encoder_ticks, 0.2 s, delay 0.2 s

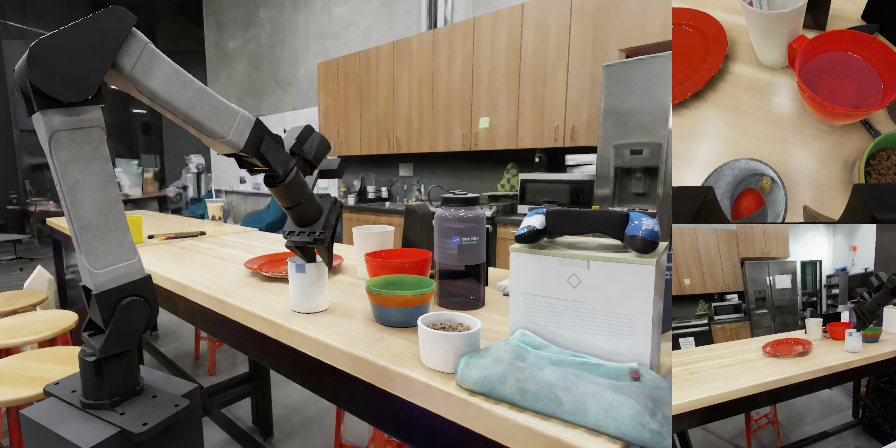R joints -15 81 50 -14 -13 -13, 357 -67 92, 73 4 -69, 6 -100 1, 30. Camera -265 -484 263, 84 52 -13, 52 -85 -3
1877,2969,2619,1890,1901,1895,30

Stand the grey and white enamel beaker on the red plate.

1888,3031,2661,1890,1902,1892,30
